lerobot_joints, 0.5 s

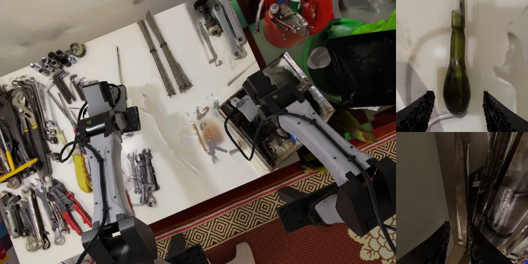R joints 8 105 70 -64 -16 -9, 273 -141 40, -20 25 -95, 23 -93 -29, 25. L joints -6 127 101 -53 2 9, 468 180 31, 18 -5 -98, -26 -97 0, 60. Camera 295 22 874, 6 -3 -100, -40 -92 0
{"right_j1.pos": 8.5, "right_j2.pos": 105.0, "right_j3.pos": 69.6, "right_j4.pos": -63.9, "right_j5.pos": -16.0, "right_j6.pos": -8.6, "right_grip.pos": 26, "left_j1.pos": -5.6, "left_j2.pos": 127.3, "left_j3.pos": 101.3, "left_j4.pos": -53.3, "left_j5.pos": 1.7, "left_j6.pos": 8.9, "left_grip.pos": 63}

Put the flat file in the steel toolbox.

{"right_j1.pos": 0.7, "right_j2.pos": 91.6, "right_j3.pos": 83.6, "right_j4.pos": -83.0, "right_j5.pos": -17.1, "right_j6.pos": -14.0, "right_grip.pos": 25, "left_j1.pos": -3.4, "left_j2.pos": 114.2, "left_j3.pos": 107.0, "left_j4.pos": -72.6, "left_j5.pos": 2.3, "left_j6.pos": 11.1, "left_grip.pos": 64}
